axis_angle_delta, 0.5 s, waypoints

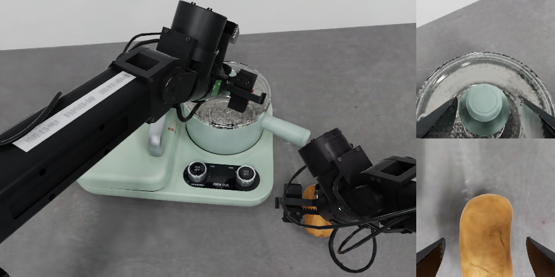R 321 -199 36, 36 -6 -93, -16 -99 0, 75. L 506 -55 176, 62 -44 -65, -57 -82 1, 54. Camera 73 16 607, 59 -5 -81, -9 -100 0

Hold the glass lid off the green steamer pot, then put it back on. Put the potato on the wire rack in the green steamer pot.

right position: -0.1 0.0 -0.1; rotation: 0.56 0.32 0.77 0.5; gripper: 7.5
left position: 0.4 -0.2 0.6; rotation: -0.47 -0.88 -0.01 1.1; gripper: 5.3
